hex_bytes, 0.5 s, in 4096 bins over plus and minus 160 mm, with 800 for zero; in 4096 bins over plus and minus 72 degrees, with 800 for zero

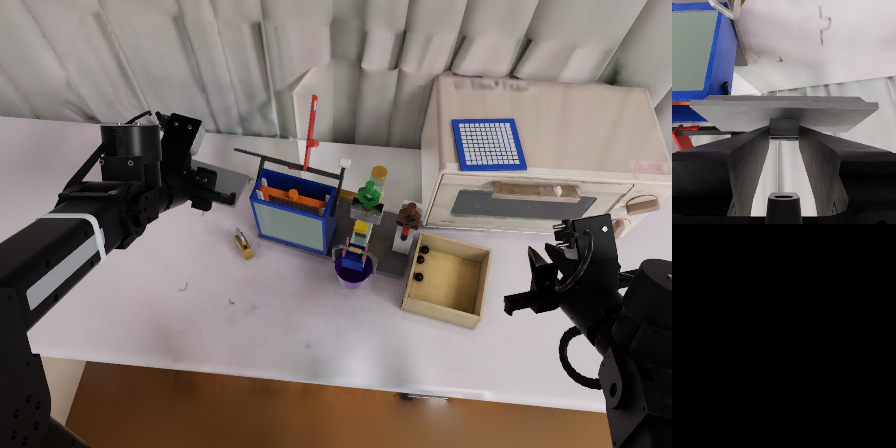R 264 571 273, -18 50 85, -98 0 -21, 22. L -207 642 437, 19 72 67, -95 -2 30, 24. Camera 822, 0 87 48, 100 0 0

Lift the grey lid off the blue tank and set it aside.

800800800800800800BCEAB49C7B568087DE7E0FFF
